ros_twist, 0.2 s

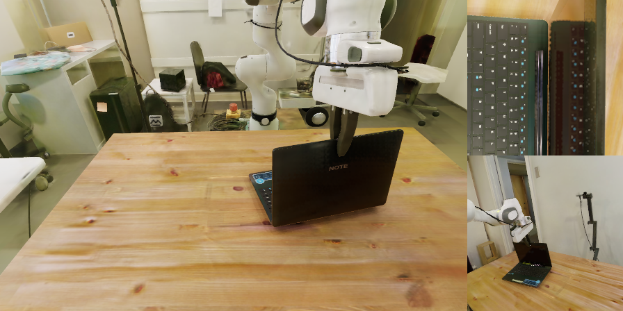R 667 76 198, 24 2 -97, 95 19 24, 10. Camera 1103 -141 489, -82 -1 -57, 1 100 -3

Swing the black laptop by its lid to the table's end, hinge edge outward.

twist: {linear: {x: 0.002, y: -0.001, z: 0.055}, angular: {x: 0.00, y: -0.01, z: 0.00}}
gripper: {position: 0.000}
